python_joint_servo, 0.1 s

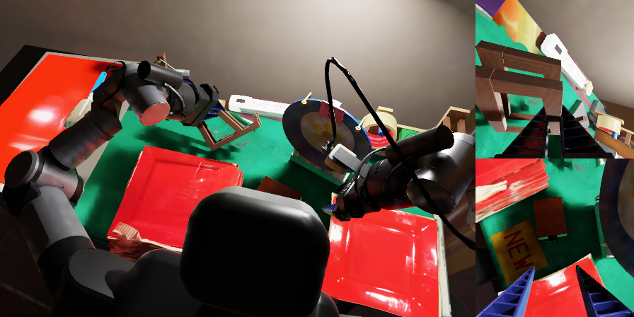R joints -64 -85 21 -124 -112 82 -94, 330 -151 150, 22 48 -85, 91 -42 0, 60. L joints -61 65 -26 -101 75 69 0, 539 160 121, 61 -37 -70, 47 -54 70, 15. Camera -76 -40 843, 55 13 -83, 24 -97 0
right.servo_j([-1.121, -1.490, 0.365, -2.159, -1.956, 1.427, -1.640])
right.gripper.move(0.060)
left.servo_j([-1.066, 1.142, -0.456, -1.763, 1.312, 1.206, -0.006])
left.gripper.move(0.015)

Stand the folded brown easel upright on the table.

left.servo_j([-1.039, 1.153, -0.451, -1.784, 1.308, 1.150, 0.146])
left.gripper.move(0.000)
